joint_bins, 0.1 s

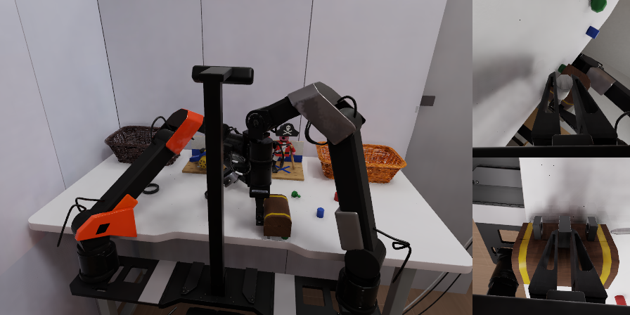R joints 62 107 -78 60 -2 -31, 135 -84 59, 0 -1 -100, 100 4 0, 12. L joints -36 144 -118 51 -58 -35, 301 -65 37, -43 -75 -50, 12 -59 80, 15. Camera -556 -117 520, 90 13 -41, 14 -99 1

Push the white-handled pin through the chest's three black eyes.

128 128 128 128 128 128 0 128 130 126 127 125 129 0
